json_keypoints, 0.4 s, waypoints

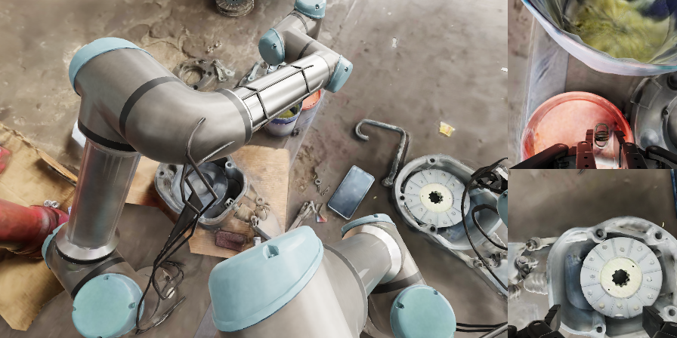R 237 -511 178, 13 -15 -98, 78 63 0, 87. L 669 -97 29, 0 1 -100, 31 95 1, 26. Camera 78 5 744, 37 4 -93, 3 -100 -3
{"right": {"points": [222.0, -493.1, 295.3, 195.6, -545.1, 177.5, 278.9, -477.8, 177.8]}, "left": {"points": [669.4, -98.9, 149.1, 676.2, -75.3, 29.4, 661.6, -119.1, 28.8]}}

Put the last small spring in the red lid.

{"right": {"points": [222.2, -493.1, 295.5, 195.6, -545.2, 177.8, 279.2, -477.6, 178.0]}, "left": {"points": [666.2, -2.7, 212.1, 663.0, 32.3, 92.2, 668.1, -37.1, 92.0]}}
